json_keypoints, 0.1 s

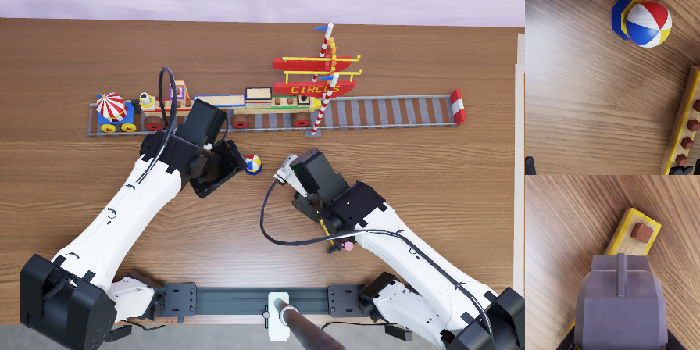R 243 -103 127, 41 9 -91, 76 -59 28, 28. L 263 75 157, 13 -34 -93, 49 -79 36, 72. Camera 40 21 912, 28 -2 -96, 0 -100 2
{"right": {"points": [193.7, -113.8, 236.3, 224.6, -89.1, 120.6, 260.9, -117.1, 134.1]}, "left": {"points": [248.1, 116.2, 268.6, 285.9, 38.5, 173.5, 241.0, 111.6, 140.4]}}

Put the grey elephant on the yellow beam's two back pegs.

{"right": {"points": [234.6, -102.4, 242.1, 252.9, -84.1, 123.5, 277.8, -110.6, 129.0]}, "left": {"points": [230.1, 94.2, 258.0, 284.4, 11.5, 175.9, 259.0, 89.3, 132.8]}}
